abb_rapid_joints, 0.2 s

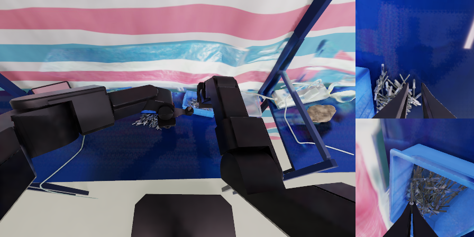R joints -30 -11 1 -62 -92 -66 -5, 647 -72 51, 44 12 -89, -90 -2 -44, 2. L joints 49 -18 -85 63 43 -29 -63, 531 78 24, -1 0 -100, -99 -14 1, 18. Torso joints 20. Base. Camera 216 24 623, 50 1 -87, 1 -100 -1
T_ROB_R: MoveAbsJ [-29.9,-10.8,0.9,-62.0,-91.9,-65.8,-5.4], vmax, fine, tool0;
T_ROB_R: g_MoveTo 1.6;
T_ROB_L: MoveAbsJ [49.0,-17.9,-84.7,62.8,43.4,-29.2,-62.8], vmax, fine, tool0;
T_ROB_L: g_MoveTo 18.3;
Set_torso [20.0];
Set_base [0.0,0.0,0.0];

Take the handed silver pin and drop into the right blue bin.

T_ROB_R: MoveAbsJ [-29.9,-10.8,0.9,-62.0,-91.7,-65.8,-5.4], vmax, fine, tool0;
T_ROB_R: g_MoveTo 13.7;
T_ROB_L: MoveAbsJ [48.9,-17.9,-84.7,62.8,43.1,-29.3,-62.0], vmax, fine, tool0;
T_ROB_L: g_MoveTo 13.0;
